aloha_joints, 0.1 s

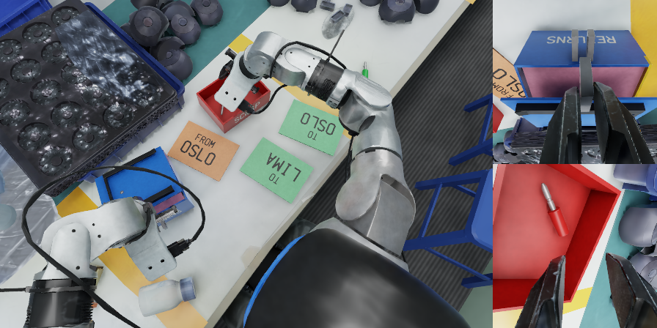R joints -37 -63 20 15 -21 -4 62, 356 -282 88, 49 8 -87, 86 12 50, 29. L joints -109 47 -90 11 13 -60 -63, 288 46 141, 18 -9 -98, 43 90 0, 8. Camera 102 10 690, 18 -25 -95, -82 -57 0
[-1.896, 0.818, -1.563, 0.186, 0.222, -1.055, -1.104, 0.10, -0.646, -1.098, 0.358, 0.269, -0.365, -0.076, 1.087, 0.35]

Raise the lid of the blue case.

[-1.927, 0.794, -1.595, 0.280, 0.146, -1.125, -1.129, 0.00, -0.646, -1.098, 0.358, 0.269, -0.365, -0.076, 1.087, 0.36]
